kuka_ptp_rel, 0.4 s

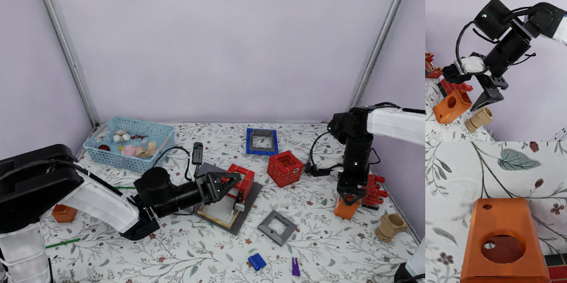R joints 10 101 76 -72 9 -53, 285 -373 103, -9 -17 -98, 90 -44 -1, 85. L joints -57 106 39 74 12 -52, 228 -22 216, 34 -93 12, -64 -14 76, 72. Camera -184 17 678, 77 1 -64, 1 -100 -1

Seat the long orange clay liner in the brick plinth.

R: GRIP(85.4)
L: PTP_REL {A1 -0.72, A2 2.71, A3 3.78, A4 -3.67, A5 -1.09, A6 -9.08}
L: GRIP(73.2)
